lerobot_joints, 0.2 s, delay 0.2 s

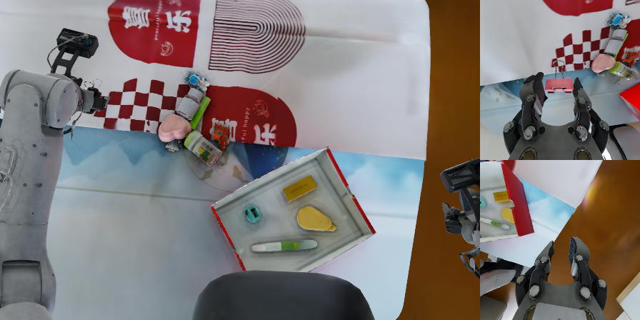R joints 8 10 -19 -125 -13 2 44, 350 -354 192, 45 22 -86, 43 -90 0, 30. L joints 53 -61 -81 -82 54 -6 -87, 511 356 152, 31 -6 -95, -17 -99 1, 51. Camera 189 32 1287, 19 2 -98, 8 -100 0
{"right_j1.pos": 7.6, "right_j2.pos": 10.5, "right_j3.pos": -19.1, "right_j4.pos": -125.2, "right_j5.pos": -12.6, "right_j6.pos": 2.3, "right_j7.pos": 43.7, "right_grip.pos": 25, "left_j1.pos": 53.3, "left_j2.pos": -60.8, "left_j3.pos": -80.6, "left_j4.pos": -81.8, "left_j5.pos": 54.4, "left_j6.pos": -5.8, "left_j7.pos": -87.1, "left_grip.pos": 43}

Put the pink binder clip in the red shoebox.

{"right_j1.pos": 7.6, "right_j2.pos": 10.5, "right_j3.pos": -19.1, "right_j4.pos": -125.2, "right_j5.pos": -12.6, "right_j6.pos": 2.3, "right_j7.pos": 43.7, "right_grip.pos": 25, "left_j1.pos": 56.2, "left_j2.pos": -57.3, "left_j3.pos": -65.9, "left_j4.pos": -97.6, "left_j5.pos": 47.8, "left_j6.pos": -1.6, "left_j7.pos": -87.1, "left_grip.pos": 9}
